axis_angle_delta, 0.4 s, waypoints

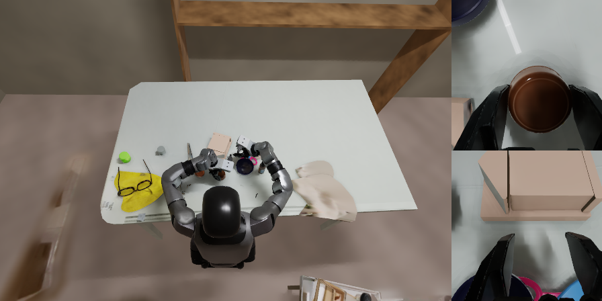R 384 -69 60, 33 68 -65, 93 -36 8, 44. L 273 4 21, -12 -34 -93, -95 31 1, 49. Camera -199 9 1042, 51 -2 -86, -1 -100 2

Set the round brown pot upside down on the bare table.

right position: 0.8 0.8 0.4; rotation: -0.72 -0.64 0.26 2.9; gripper: 4.4
left position: 0.4 0.4 -0.6; rotation: 0.54 -0.16 0.82 1.4; gripper: 3.5
